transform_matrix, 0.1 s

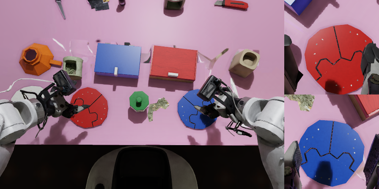R 365 -195 125, 35 57 -75, 83 -56 -4, 80. L 361 214 115, 41 -61 -68, -81 -58 3, 75. Camera 229 3 925, 17 0 -98, 2 -100 0
right matrix: 0.444 0.826 0.348 0.365 0.600 -0.562 0.569 -0.195 0.665 -0.043 -0.745 0.125; gripper: 0.080
left matrix: 0.413 -0.813 0.409 0.361 -0.539 -0.581 -0.610 0.214 0.734 0.032 -0.678 0.115; gripper: 0.075

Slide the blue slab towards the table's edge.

right matrix: 0.409 0.866 0.286 0.357 0.647 -0.497 0.579 -0.192 0.643 -0.052 -0.764 0.115; gripper: 0.077
left matrix: 0.388 -0.851 0.354 0.341 -0.570 -0.523 -0.634 0.203 0.724 0.044 -0.688 0.104; gripper: 0.070
